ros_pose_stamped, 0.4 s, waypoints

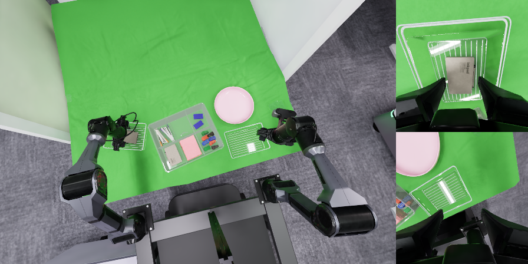R 197 -339 151, -1 -1 -100, -43 -90 1, 80. L 398 300 31, 1 0 -100, 93 -36 1, 69. Camera 142 -2 884, 22 -6 -97, -24 -97 0
right_pose: {position: {x: 0.1968, y: -0.3389, z: 0.1513}, orientation: {x: 0.975, y: -0.223, z: -0.002, w: 0.003}}
right_gripper: {position: 0.0798}
left_pose: {position: {x: 0.3984, y: 0.3001, z: 0.0306}, orientation: {x: 0.824, y: 0.567, z: 0.004, w: 0.001}}
left_gripper: {position: 0.0689}

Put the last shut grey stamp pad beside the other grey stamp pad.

right_pose: {position: {x: 0.1969, y: -0.3388, z: 0.1512}, orientation: {x: 0.975, y: -0.223, z: -0.002, w: 0.003}}
right_gripper: {position: 0.0788}
left_pose: {position: {x: 0.3968, y: 0.2984, z: 0.0178}, orientation: {x: 0.824, y: 0.566, z: 0.001, w: -0.003}}
left_gripper: {position: 0.0699}
